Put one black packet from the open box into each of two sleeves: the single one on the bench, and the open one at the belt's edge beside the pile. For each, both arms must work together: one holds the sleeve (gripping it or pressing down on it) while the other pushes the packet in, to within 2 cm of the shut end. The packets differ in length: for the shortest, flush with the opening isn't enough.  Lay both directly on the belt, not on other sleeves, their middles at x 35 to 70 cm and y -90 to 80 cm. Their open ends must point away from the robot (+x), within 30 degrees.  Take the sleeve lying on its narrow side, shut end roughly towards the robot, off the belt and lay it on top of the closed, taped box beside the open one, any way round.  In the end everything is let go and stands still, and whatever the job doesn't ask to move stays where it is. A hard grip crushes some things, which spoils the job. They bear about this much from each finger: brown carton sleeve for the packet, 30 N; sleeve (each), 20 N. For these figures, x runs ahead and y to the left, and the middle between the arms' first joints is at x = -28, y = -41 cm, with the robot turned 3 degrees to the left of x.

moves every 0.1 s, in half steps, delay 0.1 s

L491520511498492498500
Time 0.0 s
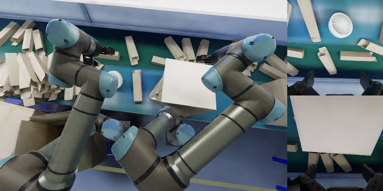C570 R588640350505587548400501509088 L450636360506586551400501509088

L480540524494482497500
L467568539490470495500
L460580548488466495500
L453598556485458493500
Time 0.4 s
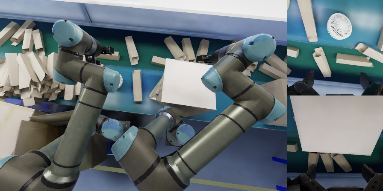C570 R588640350505587548400501509088 L447642363503587548400504499088

L447606561485454491500
L445612563483452491500
L443612563483452491500
L445614565483452491500
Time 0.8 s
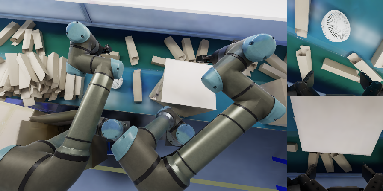C570 R588640350505587548400501509088 L436663376494592538406507467088

L445614565483450491500
L445614565483452491500
L445610565483452491500
L445610565485452491500
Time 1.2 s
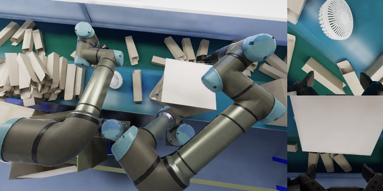C570 R588640350505587548400501509088 L426684388489596525421507439088

L447610565483452491500
L450606573483452491500
L453602582483452491500
L462590596485452491500
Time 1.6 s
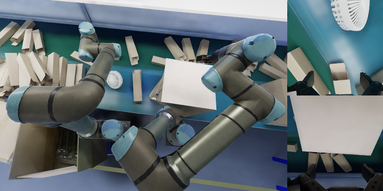C570 R588640350505587548400501509088 L417703400489599511443503418088

L467580605485454489500
L478562616485458489500
L484552622485460491500
L494536613487468493500
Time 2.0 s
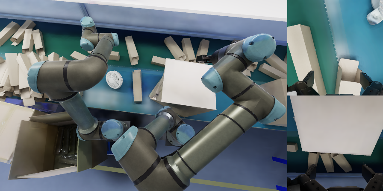C570 R588640350505587548400501509088 L411717420494600499469497405088

L494530599491472493500
L497520577494480495500
L497518562494482497500
L501510532496492498500
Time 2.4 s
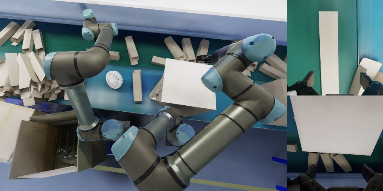C570 R588640350505587548400501509088 L411722438498600493485493401088

L501506512
hold
hold
hold
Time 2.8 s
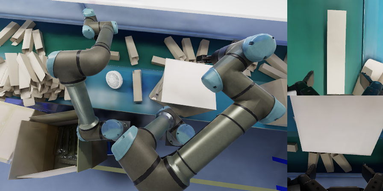C570 R588640350505587548400501509088 L411723441499600492488492401088

L500520498500500500475
L500542496500500500475
L499564494500500500476
L499572494500500500492
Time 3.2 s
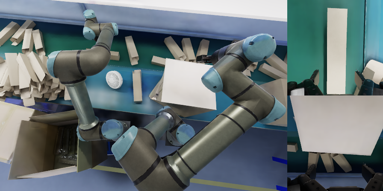C570 R588640350505587548400501509088 L411727440499600492488492401067

L499568494
L499560494
L500536496
L500518498
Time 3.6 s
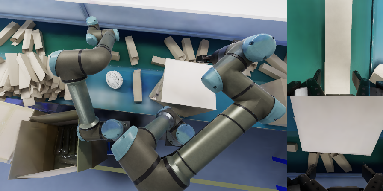C570 R588640350505587548400501509088 L411737440499600493488492401063

L500506498
L500504498
L500504498
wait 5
L500500500500500500482
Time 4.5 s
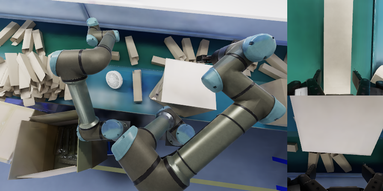C570 R588640350505587548400501509088 L411739439499600492488492401063

L500500500500500500482
L500500500500500500483
hold
hold
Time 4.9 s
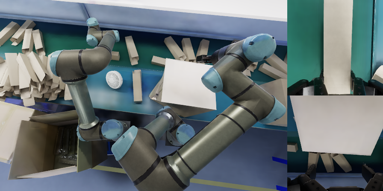C570 R588640350505587548400501509088 L411739439499600492488492401045

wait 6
L500474500
L500450500
L500422502
L500414504
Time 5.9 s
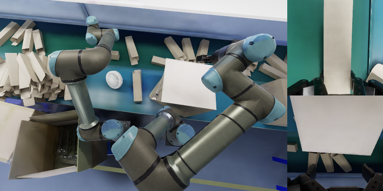C570 R588640350505587548400501509088 L411734439499600491488491401045

L500442504
L500472504
L500494502
L500494502
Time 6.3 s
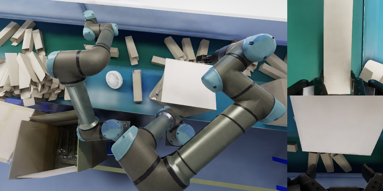C570 R588640350505587548400501509088 L411726439499600492488492401045

L500494502
hold
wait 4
L497492490
L494484480
